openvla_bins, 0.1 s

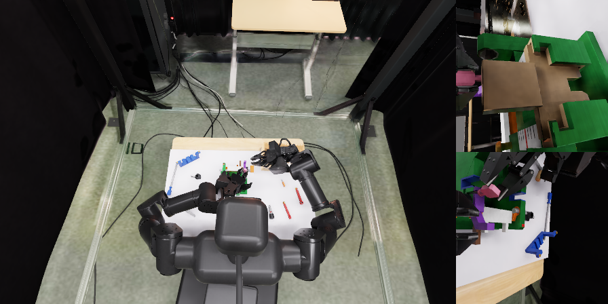R 133 47 1314, -87 19 45, 2 -90 43, 17. L 81 102 1296, 41 -45 79, -88 -42 21, 17. Camera 1337, 1 -46 -89

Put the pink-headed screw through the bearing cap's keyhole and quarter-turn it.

128 128 128 128 128 128 39 127 128 128 128 135 141 0
